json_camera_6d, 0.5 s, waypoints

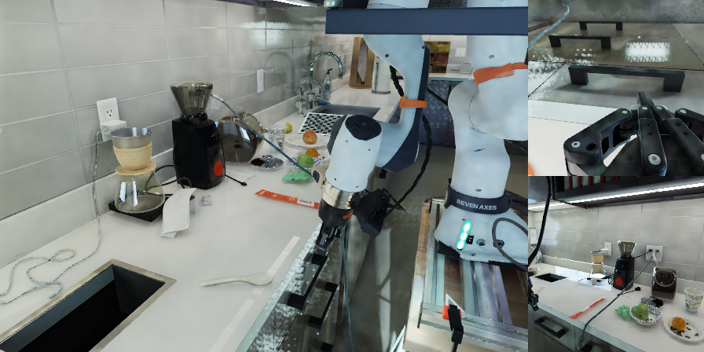R 141 180 885, -13 80 59, -43 49 -76, 0. Camera 491, 0 -93 -36
{"arm": {"position": [0.141, 0.180, 0.885], "rotation": [0.893, 0.355, -0.277, -0.430, 0.489, -0.759], "gripper": 0.000}}

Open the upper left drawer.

{"arm": {"position": [0.116, 0.235, 0.897], "rotation": [0.839, 0.491, -0.233, -0.478, 0.461, -0.748], "gripper": 0.000}}
